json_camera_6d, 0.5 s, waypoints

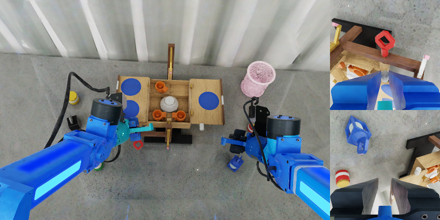R 193 77 729, -30 -15 94, -92 -20 -32, 23. L -86 48 754, 32 -11 94, -93 13 34, 12. Camera 802, 1 -42 -91
{"right": {"position": [0.193, 0.077, 0.729], "rotation": [-0.234, 0.969, 0.077, -0.925, -0.198, -0.325], "gripper": 0.023}, "left": {"position": [-0.086, 0.048, 0.754], "rotation": [0.156, 0.986, 0.065, -0.933, 0.125, 0.338], "gripper": 0.012}}

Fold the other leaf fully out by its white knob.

{"right": {"position": [0.193, 0.078, 0.729], "rotation": [-0.234, 0.969, 0.077, -0.925, -0.198, -0.325], "gripper": 0.024}, "left": {"position": [-0.086, 0.047, 0.753], "rotation": [0.163, 0.983, 0.081, -0.934, 0.127, 0.333], "gripper": 0.024}}
